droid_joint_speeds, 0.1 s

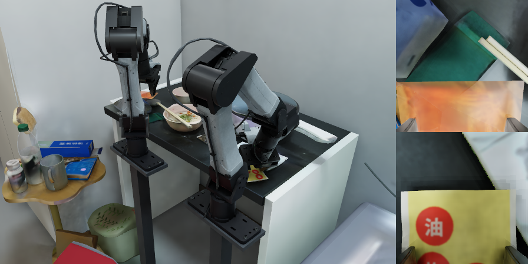R joints 3 73 28 -35 -22 -59, 198 -114 24, 15 39 -91, 90 -43 -4, 55. L joints 50 79 59 -61 3 19, 173 382 118, 14 8 -99, 52 -86 0, 56. Camera -496 -650 628, 58 65 -49, 74 -67 0

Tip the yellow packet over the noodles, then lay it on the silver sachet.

[0.00, 0.00, 0.00, 0.02, 0.00, 0.01, 0.50, 0.00, 0.00, 0.00, 0.00, 0.00, 0.00, 0.49]
